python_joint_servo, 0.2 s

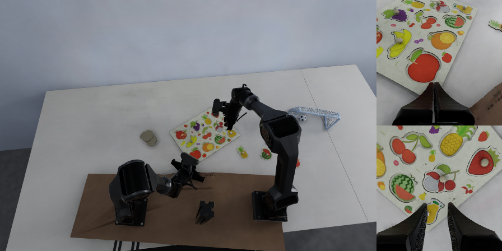R joints 15 118 -81 11 56 -67, 381 -159 66, -4 12 -99, 97 -24 -7, 25. L joints -67 105 -23 -50 -39 12, 191 14 16, 61 -41 -68, -55 -83 0, 0. Camera -98 40 976, 46 -1 -89, -3 -100 -1
right.servo_j([0.261, 2.060, -1.419, 0.189, 0.985, -1.177])
right.gripper.move(0.025)
left.servo_j([-1.173, 1.834, -0.399, -0.872, -0.680, 0.216])
left.gripper.move(0.000)

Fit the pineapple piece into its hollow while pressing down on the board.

right.servo_j([0.234, 1.932, -1.217, 0.205, 0.911, -1.278])
left.servo_j([-1.174, 1.841, -0.393, -0.879, -0.644, 0.217])
